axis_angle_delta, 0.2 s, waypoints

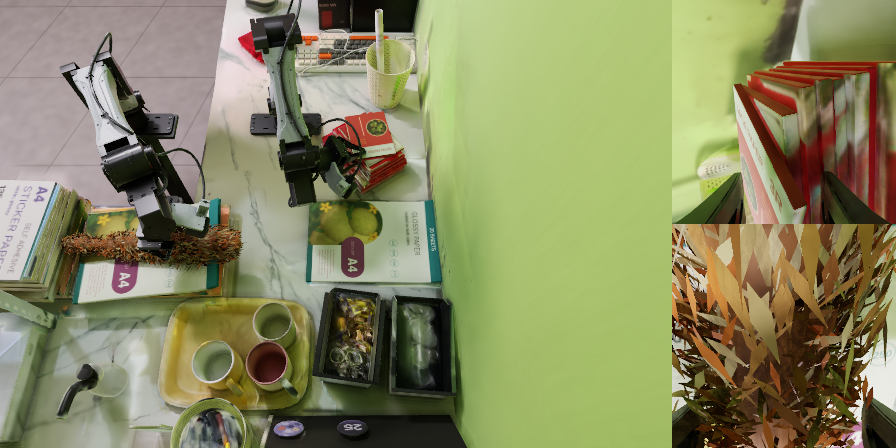R 416 -13 130, 15 -4 -99, 99 2 15, 79. L 183 402 105, -37 84 -41, 15 -38 -91, 39. Camera 828 345 1014, -45 0 -89, 0 100 0

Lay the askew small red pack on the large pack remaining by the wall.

right position: -0.3 2.6 4.7; rotation: 0.89 -0.44 0.08 10.5; gripper: 7.9
left position: 0.2 0.4 0.2; rotation: 0.96 -0.20 -0.18 0.9; gripper: 4.0
